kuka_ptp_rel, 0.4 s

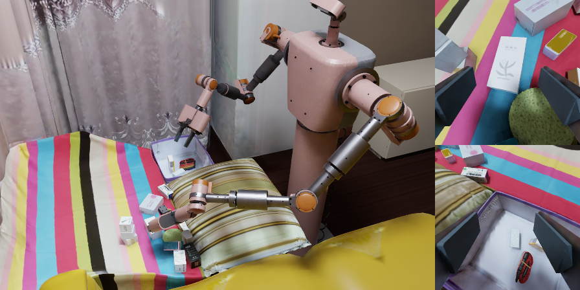R joints 116 -67 -102 -104 36 80 -7, 517 -267 126, 61 32 -73, 47 -88 1, 55. L joints -137 -84 139 -50 -65 47 57, 719 138 64, 34 -61 -71, -93 -34 -16, 66. Camera 863 1184 1122, -28 -78 -56, -94 33 0

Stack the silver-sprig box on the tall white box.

R: PTP_REL {A1 0.20, A2 0.49, A3 0.29, A4 0.42, A5 2.56, A6 -1.58, A7 -2.37}
R: GRIP(55.3)
L: GRIP(63.8)
